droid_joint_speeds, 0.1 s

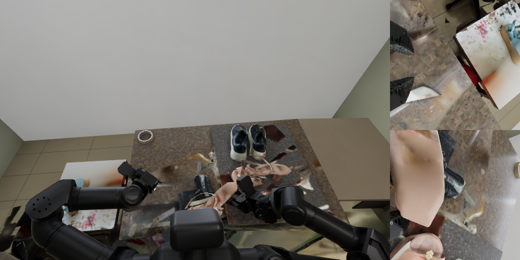R joints 62 -80 -84 -157 -130 49 -39, 313 -171 107, 59 38 -72, 55 -84 1, 34. L joints 48 122 51 -149 173 -54 88, 358 262 62, 20 32 -93, 85 -53 0, 37. Camera -79 -5 1009, 66 -2 -75, -5 -100 -1

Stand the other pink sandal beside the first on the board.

[-0.07, 0.88, -0.22, -0.01, 0.01, 0.48, 0.15, 1.00, 0.00, 0.00, 0.00, 0.00, 0.00, 0.00, 0.00, 0.60]
